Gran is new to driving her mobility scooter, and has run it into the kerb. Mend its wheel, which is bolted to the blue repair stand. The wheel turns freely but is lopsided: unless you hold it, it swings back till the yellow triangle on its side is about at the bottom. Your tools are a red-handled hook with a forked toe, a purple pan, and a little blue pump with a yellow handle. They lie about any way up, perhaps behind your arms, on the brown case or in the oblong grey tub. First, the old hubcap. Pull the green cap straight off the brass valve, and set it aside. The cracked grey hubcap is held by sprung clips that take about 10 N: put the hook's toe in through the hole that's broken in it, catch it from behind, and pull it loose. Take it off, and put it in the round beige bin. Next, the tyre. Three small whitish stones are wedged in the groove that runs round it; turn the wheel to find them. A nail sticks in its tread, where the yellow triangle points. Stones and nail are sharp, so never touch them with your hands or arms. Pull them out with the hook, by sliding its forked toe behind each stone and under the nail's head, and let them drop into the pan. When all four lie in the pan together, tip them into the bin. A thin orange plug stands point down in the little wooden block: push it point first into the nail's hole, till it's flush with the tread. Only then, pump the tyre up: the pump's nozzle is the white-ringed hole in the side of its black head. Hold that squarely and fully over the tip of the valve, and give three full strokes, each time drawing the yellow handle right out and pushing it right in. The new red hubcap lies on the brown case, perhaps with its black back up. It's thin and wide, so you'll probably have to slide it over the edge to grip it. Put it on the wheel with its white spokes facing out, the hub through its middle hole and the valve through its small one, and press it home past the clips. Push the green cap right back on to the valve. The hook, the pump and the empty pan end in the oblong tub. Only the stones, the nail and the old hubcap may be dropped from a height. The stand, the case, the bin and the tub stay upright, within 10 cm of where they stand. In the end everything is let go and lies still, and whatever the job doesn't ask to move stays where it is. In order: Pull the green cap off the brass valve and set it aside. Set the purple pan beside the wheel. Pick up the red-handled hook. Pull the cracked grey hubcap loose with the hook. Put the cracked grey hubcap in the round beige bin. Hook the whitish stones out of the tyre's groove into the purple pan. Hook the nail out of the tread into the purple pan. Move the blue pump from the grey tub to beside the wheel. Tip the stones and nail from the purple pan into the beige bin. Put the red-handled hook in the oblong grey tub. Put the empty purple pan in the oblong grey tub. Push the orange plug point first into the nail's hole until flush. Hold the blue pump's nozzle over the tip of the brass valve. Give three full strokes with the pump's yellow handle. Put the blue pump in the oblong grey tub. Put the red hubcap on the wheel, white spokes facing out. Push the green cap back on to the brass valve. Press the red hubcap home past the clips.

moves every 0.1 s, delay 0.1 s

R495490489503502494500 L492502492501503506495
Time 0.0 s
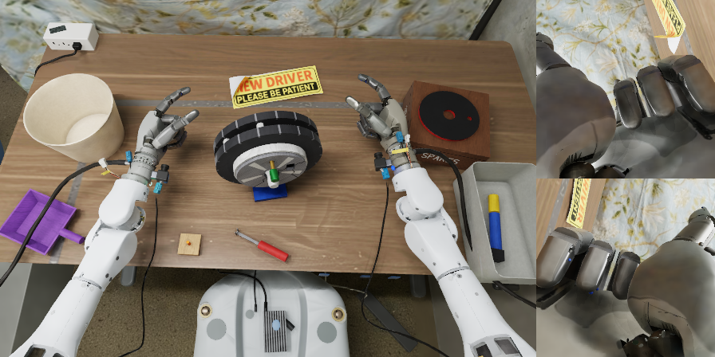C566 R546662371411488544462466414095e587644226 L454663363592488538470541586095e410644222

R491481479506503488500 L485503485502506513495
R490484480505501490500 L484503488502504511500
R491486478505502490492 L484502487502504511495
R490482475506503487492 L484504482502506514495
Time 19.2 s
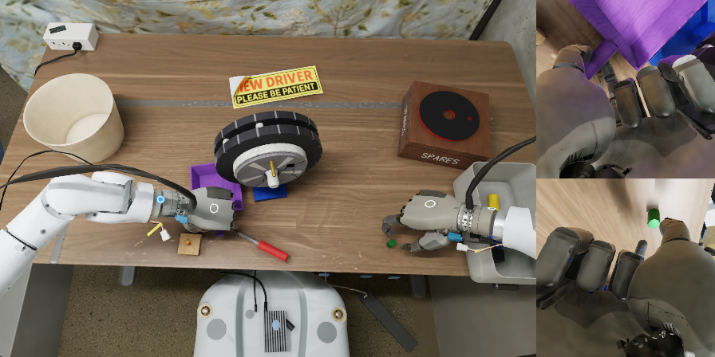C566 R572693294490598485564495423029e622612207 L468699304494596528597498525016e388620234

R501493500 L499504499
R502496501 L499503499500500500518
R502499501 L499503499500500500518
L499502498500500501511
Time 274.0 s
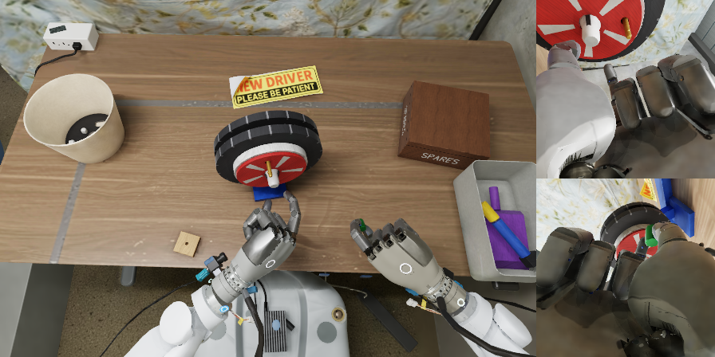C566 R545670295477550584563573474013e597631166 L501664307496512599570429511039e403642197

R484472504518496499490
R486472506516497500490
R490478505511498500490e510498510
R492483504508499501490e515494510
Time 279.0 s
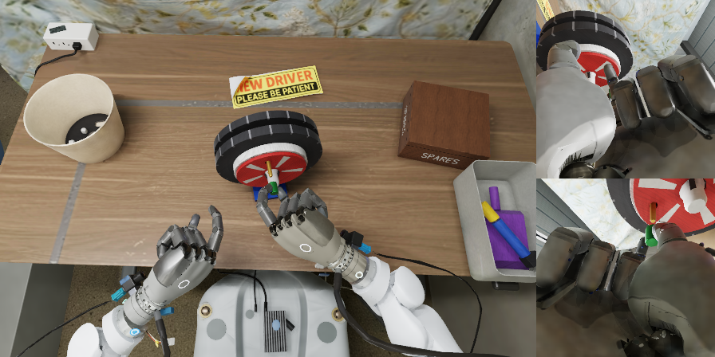C566 R500652308472516595564576507013e596642191 L465659297496512599570429511039e381619193

R499500505
R500499503
R499500503
R499500506
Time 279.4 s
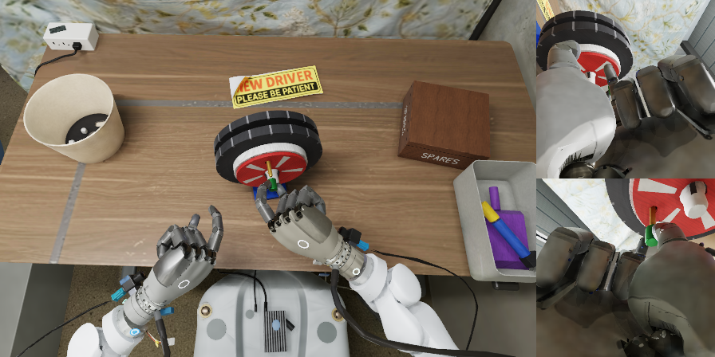C566 R500652309472515595564576506013e595643192 L465659297496512599570429511039e381619193

R499499507
R499499507
R499499507
R499499508
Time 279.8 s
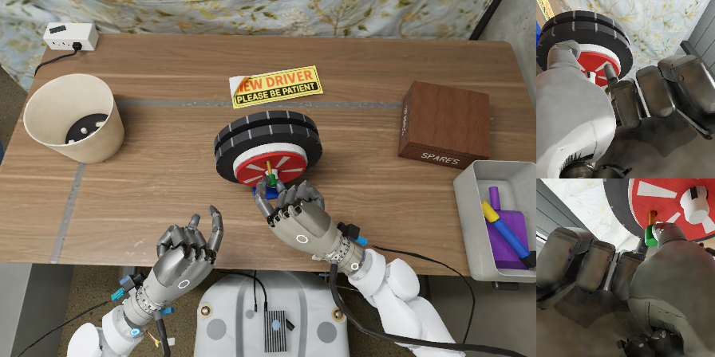C566 R500652311472515595564576507013e594643194 L465659297496512599570429511039e381619193

R499499506
R499499505
R499500507
R499500506
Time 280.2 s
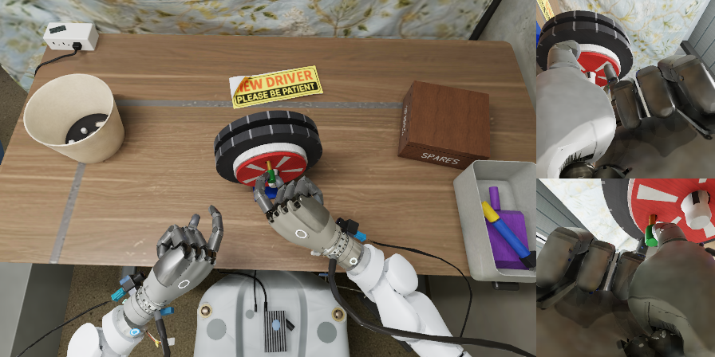C566 R499652314472515595564576507013e594644196 L465659297496512599570429511039e381619193

R500499503
R502499503
R502499503
R502499503
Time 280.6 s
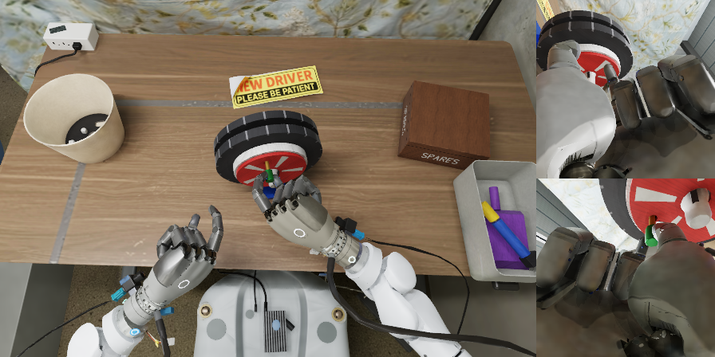C566 R498652314471515595564577507013e593644196 L465659297496512599570429511039e381619193

R502499503
R502499503
R502499503
R502499503
R502499503
R502499503
R502499503
R502499503
R502499503
R502499503
R502499503
R502499503500502500520
R502499503500502500520
R503499503500502501513
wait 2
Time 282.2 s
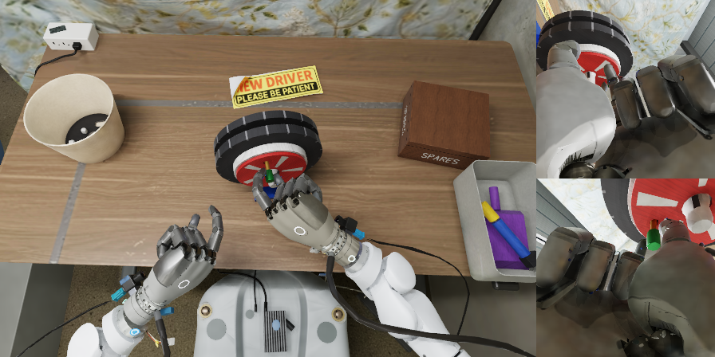C566 R499652315473515595564577506027e593644195 L465659297496512599570429511039e381619193

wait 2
R501500488500499500500
R502500477
R502499469500498499507
R503498468500498499507
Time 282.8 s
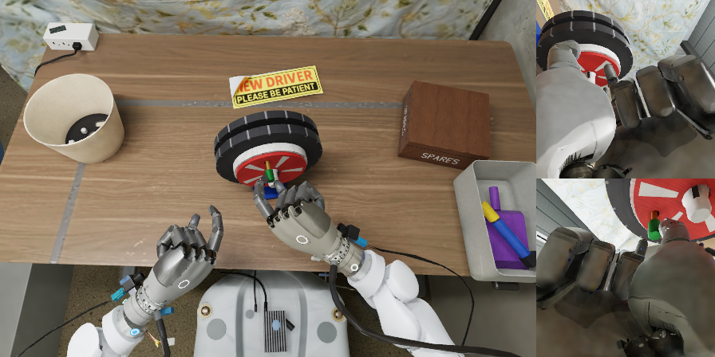C566 R500651308472515595564577507030e595643192 L465659297496512599570429511039e381619193

R503498477
R502497481499500500506
R502494483500500500506
R502495484
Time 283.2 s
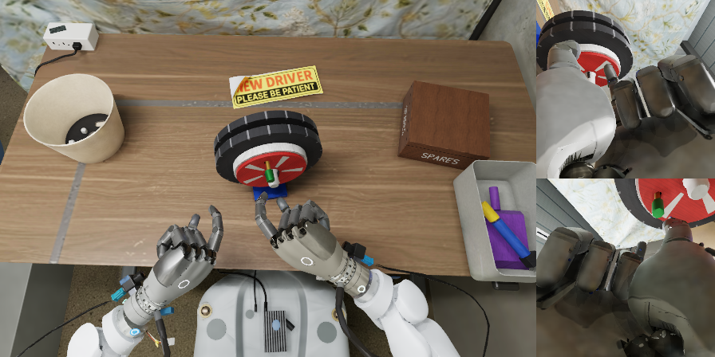C566 R501649300471515595564577507037e598639186 L465659297496512599570429511039e381619193

R502497488
R501497490
R501497492
R501497492
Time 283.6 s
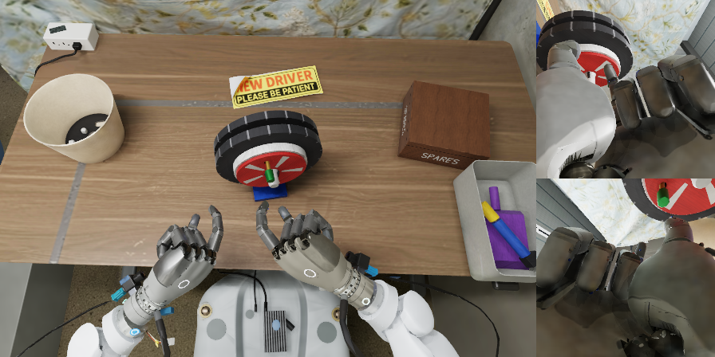C566 R502648296471515595564577507037e600637183 L465659297496512599570429511039e381619193

R501497492
R501498492
R501499495
R500499497
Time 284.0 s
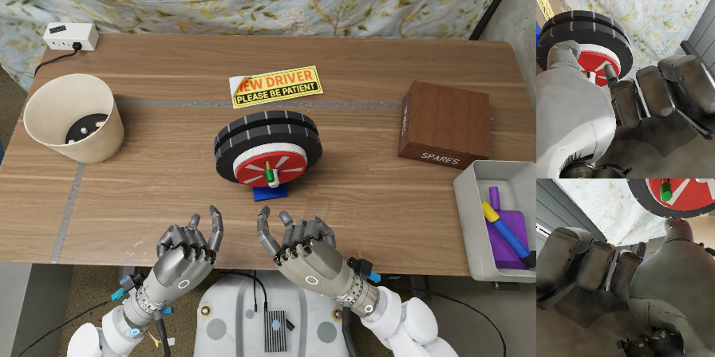C566 R502647293471515595564577507037e601635181 L465659297496512599570429511039e381619193

hold
hold
hold
hold
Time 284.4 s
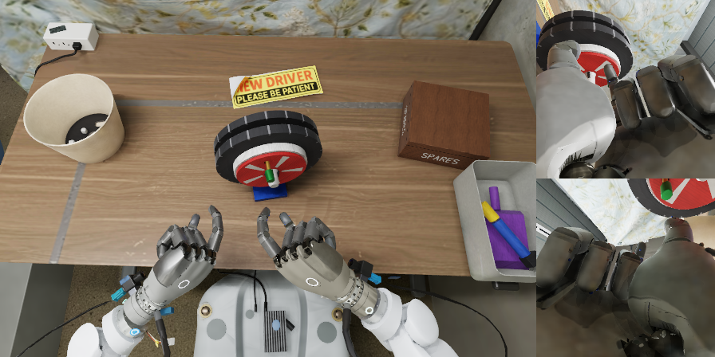C566 R502647293471515595564577507037e601635180 L465659297496512599570429511039e381619193

hold
hold
hold
hold
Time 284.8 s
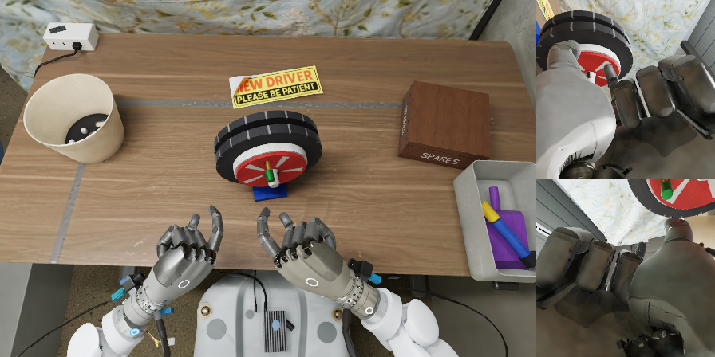C566 R502647293471515595564577507037e601635180 L465659297496512599570429511039e381619193

hold
hold
hold
hold
